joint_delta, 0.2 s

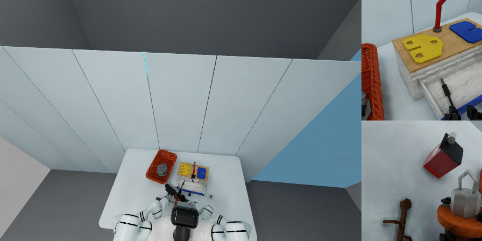R joints 8 110 -147 -92 -166 -30 -229, 249 21 56, 36 57 -74, 84 14 52, 30. L joints -5 -111 145 111 11 -54 -36, 309 27 126, 59 -38 -71, -56 -83 -2, 22. Camera -67 14 1340, 68 2 -73, 5 -100 2

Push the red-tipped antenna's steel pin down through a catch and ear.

R500500500500500500500471 L481466481491483460493499
